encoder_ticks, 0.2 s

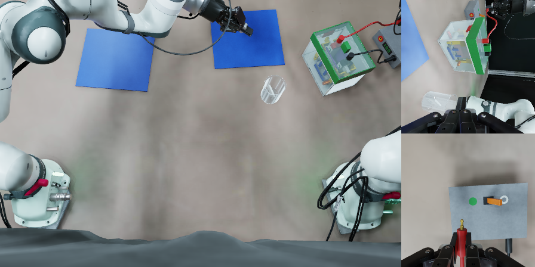R joints -5 21 -14 -116 7 135 45, 569 -719 129, 0 1 -100, -94 -35 0, 14. L joints -20 53 -34 -80 -58 134 25, 468 -158 201, -33 -87 -36, -12 -34 93, 0. Camera -172 1 1146, 29 0 -96, 1 -100 1
1993,2282,1886,729,2124,3589,2560,14,1820,2655,1656,1139,1383,3578,2331,0

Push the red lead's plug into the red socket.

2017,2257,1886,674,2109,3628,2574,0,1820,2655,1656,1139,1383,3578,2331,0
